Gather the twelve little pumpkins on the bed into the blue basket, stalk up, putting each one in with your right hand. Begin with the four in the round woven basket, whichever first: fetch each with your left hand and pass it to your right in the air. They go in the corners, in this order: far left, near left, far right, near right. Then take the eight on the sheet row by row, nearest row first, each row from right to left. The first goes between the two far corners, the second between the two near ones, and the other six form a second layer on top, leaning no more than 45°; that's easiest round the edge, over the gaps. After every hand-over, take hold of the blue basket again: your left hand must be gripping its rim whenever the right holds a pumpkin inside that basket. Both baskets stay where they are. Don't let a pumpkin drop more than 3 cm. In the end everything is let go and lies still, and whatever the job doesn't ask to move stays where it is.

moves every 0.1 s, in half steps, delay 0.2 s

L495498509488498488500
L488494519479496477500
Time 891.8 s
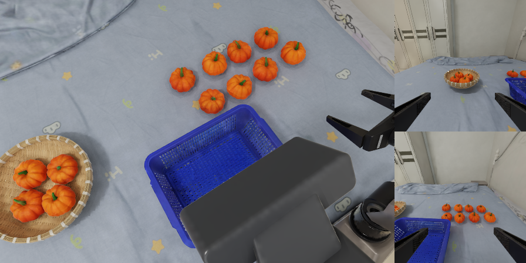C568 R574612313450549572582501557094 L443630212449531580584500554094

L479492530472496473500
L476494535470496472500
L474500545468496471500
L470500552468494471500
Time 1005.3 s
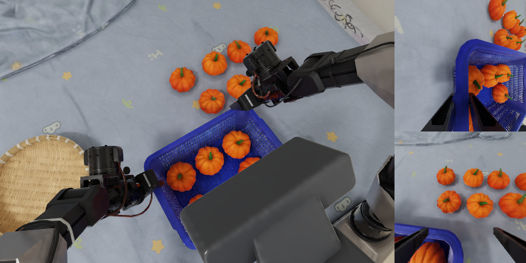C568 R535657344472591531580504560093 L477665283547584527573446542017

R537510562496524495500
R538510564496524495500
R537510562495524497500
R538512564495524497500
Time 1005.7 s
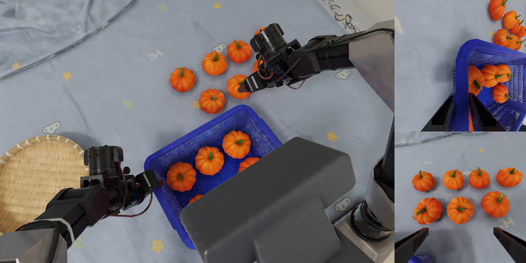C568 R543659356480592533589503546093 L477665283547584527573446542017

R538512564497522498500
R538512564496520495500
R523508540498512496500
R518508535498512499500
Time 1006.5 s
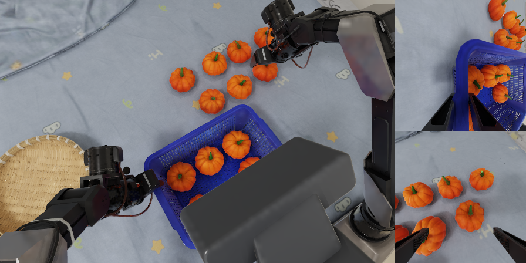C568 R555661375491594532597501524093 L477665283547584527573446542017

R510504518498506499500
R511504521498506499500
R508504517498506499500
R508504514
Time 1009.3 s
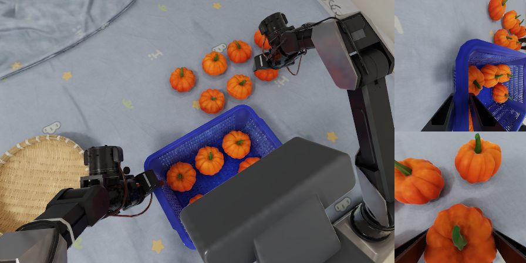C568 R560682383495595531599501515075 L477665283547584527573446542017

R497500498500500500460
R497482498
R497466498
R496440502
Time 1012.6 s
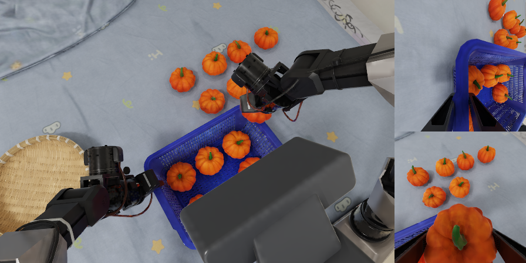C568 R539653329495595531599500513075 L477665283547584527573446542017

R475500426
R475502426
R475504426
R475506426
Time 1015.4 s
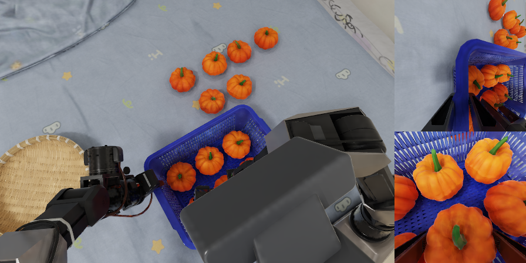C568 R522679282494595531599501515080 L477665283547584527573446542017

hold
hold
hold
hold
hold
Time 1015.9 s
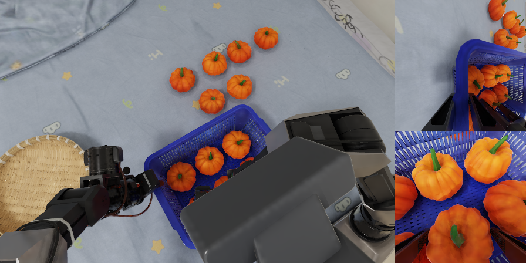C568 R522679282494595531599501515084 L477665283547584527573446542017

hold
R500478500
R500456500
R496436507
R493426512
R498436534498500503500
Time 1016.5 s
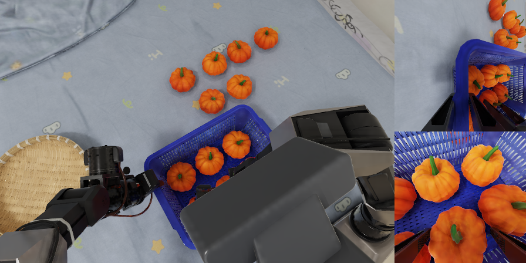C568 R524676283497595531599499515084 L477665283547584527573446542017

R501450552
R506462567498504503500
R509468569496504502500
R511474570496502502506
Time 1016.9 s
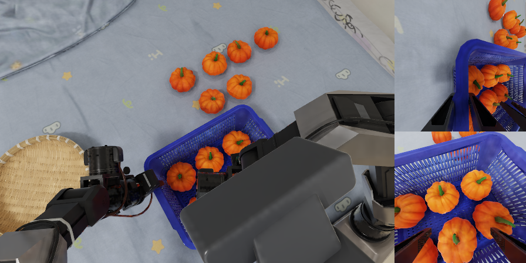C568 R524665289496595529599500516084 L477665283547584527573446542017

R512476573499504502506
R512478573499504502507
R510480572497502501505
R512484573
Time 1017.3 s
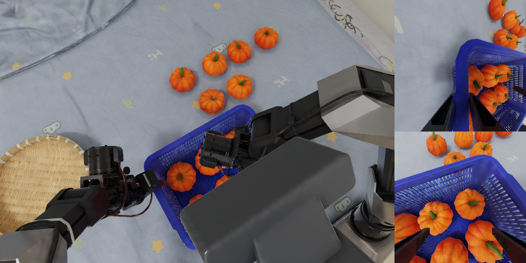C568 R526661303496596527599500516090 L477665283547584527573446542017

R512484573499504502500
R513486574496504502500
R513484574
R513484574497504501500
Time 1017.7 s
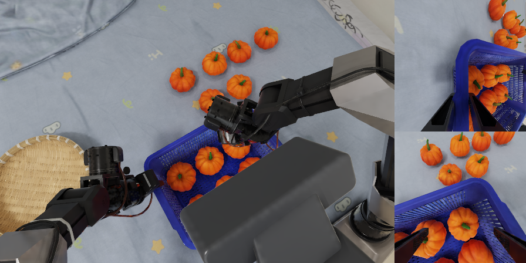C568 R529659316496597525599500516093 L477665283547584527573446542017

R512486573
R511488575
R514492572497502498500
R513494571
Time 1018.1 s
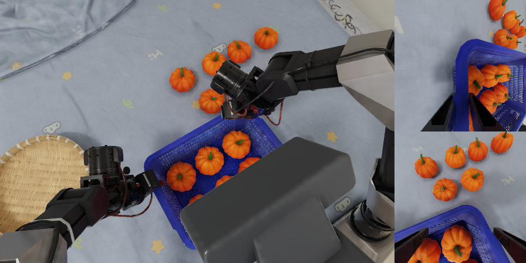C568 R531656330495597523599501516093 L477665283547584527573446542017

R512498576498504499500
R513502574496502500500
R514506572
R509506546
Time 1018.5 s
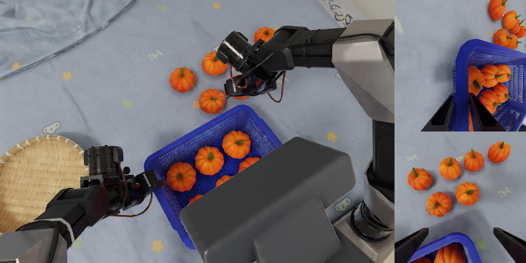C568 R534654344496598520599501516093 L477665283547584527573446542017

R507512537
R505512538
R507514542498502499500
R507512528
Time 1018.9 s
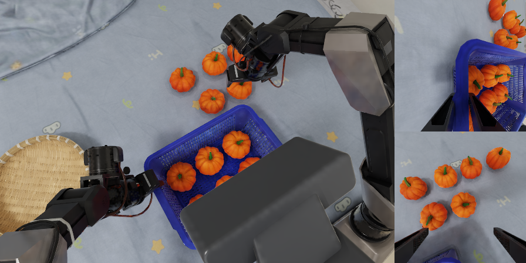C568 R535655353496598520599501515093 L477665283547584527573446542017

R504516517
R501518510
R503520511498500499500
R501518510
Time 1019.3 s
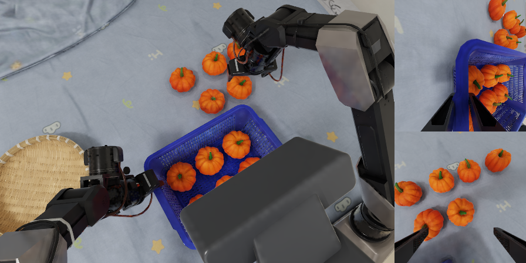C568 R537658358497598519599500515093 L477665283547584527573446542017

R501516510
R501514510
R501512510
R499510509
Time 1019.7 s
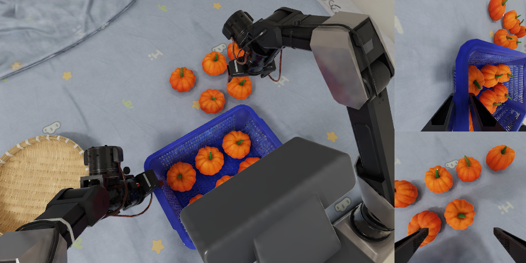C568 R537661360498598518599500515093 L477665283547584527573446542017

R499506506
R498504503
R499500502
hold
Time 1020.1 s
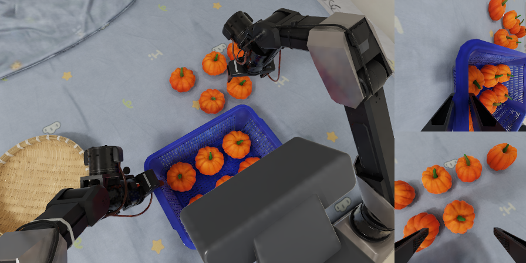C568 R537663361498598518599500514093 L477665283547584527573446542017

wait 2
R496524507499508502500
R491550511497518501500
R494574510497520498500
R495582509497514498500
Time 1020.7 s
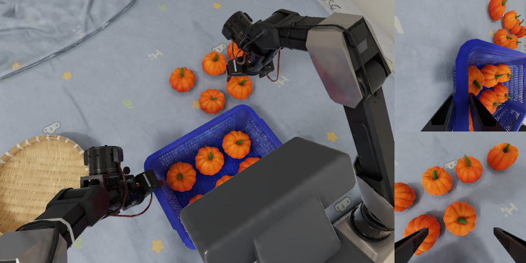C568 R536665362497598518599501511093 L477665283547584527573446542017

R500570504499506497500
R503558502
R504540500
R503526502
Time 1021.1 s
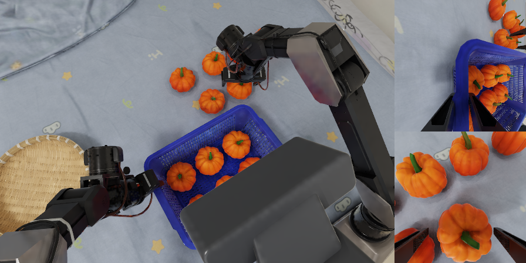C568 R535677364498598518600501503093 L477665283547584527573446542017

R503514499
R503506499
R503504499498500499460
R503502499498500499460
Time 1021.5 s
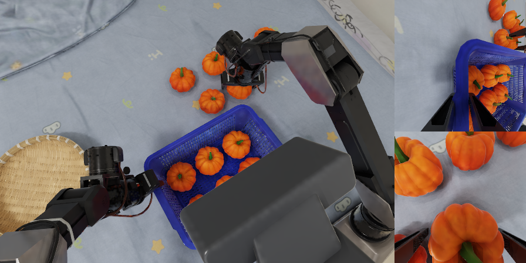C568 R535681364499598518600501503093 L477665283547584527573446542017

R503502499500502500460
R502502501500502500460
R501502498498500499460
R501502498498500499460
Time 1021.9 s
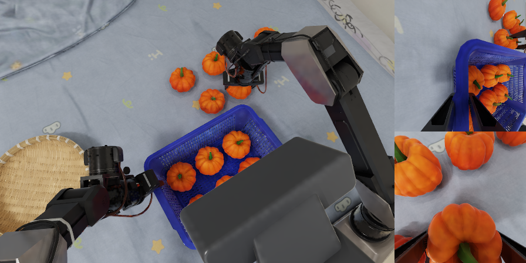C568 R535682364499598518600501503075 L477665283547584527573446542017

R501484498
R501466494
R499442494
R497422493
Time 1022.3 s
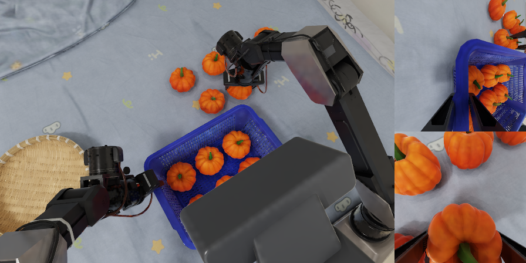C568 R536681364500599516600500503075 L477665283547584527573446542017

R494412494
R495412492
R493444496
R493474500
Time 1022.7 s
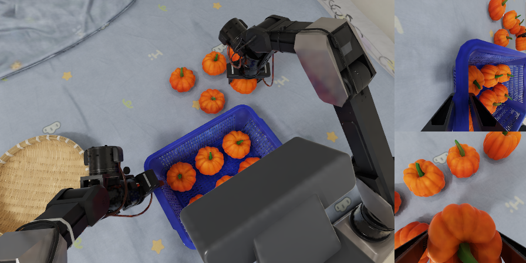C568 R537666362500599516600500502075 L477665283547584527573446542017

R497496498
hold
hold
R500478488500504500490
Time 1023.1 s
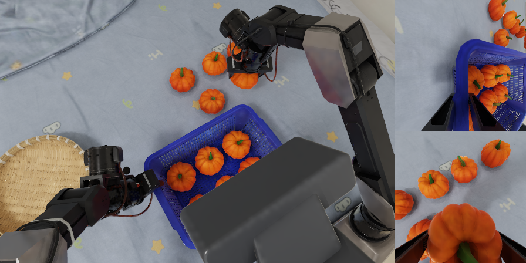C568 R536663362499599517600501502075 L477665283547584527573446542017

R501454479500508500490
R501444461502508501490
R498446450503510502490
R501460433502510501490
R502470428502510501490
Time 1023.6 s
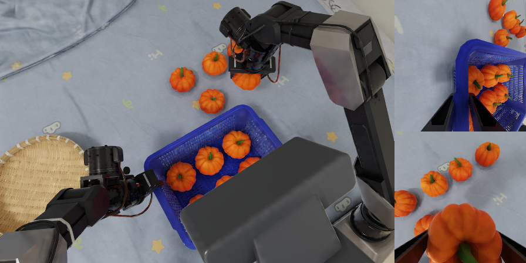C568 R537657357500599517600500496075 L477665283547584527573446542017

R504476425502510501490
R504480425500510500490
R506484426500510500490
R505490428501510503490
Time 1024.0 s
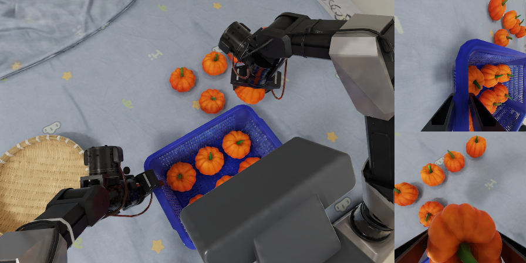C568 R538652343503599517599500486075 L477665283547584527573446542017

R506494426501510503490
R507496424500510500490
R504500425500510500490
R506506426500510500490
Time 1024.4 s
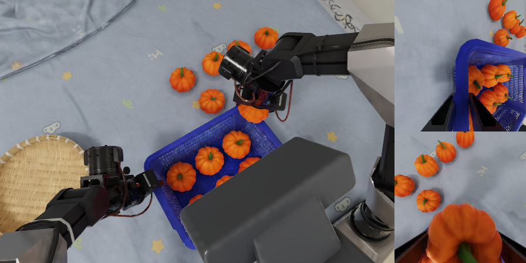C568 R539651329504599517597500477075 L477665283547584527573446542017

R506516429500508500490
R506524433500508500490
R505518458
R503526472498502499490
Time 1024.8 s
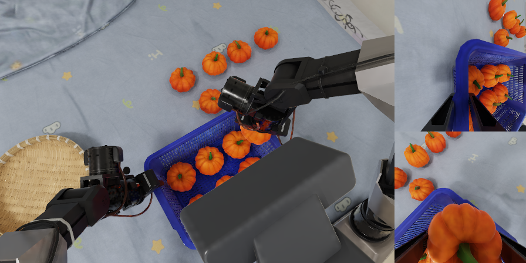C568 R539654315505599516595500468074 L477665283547584527573446542017

R500534477500506500490
R504536474
R503524483
R502522492
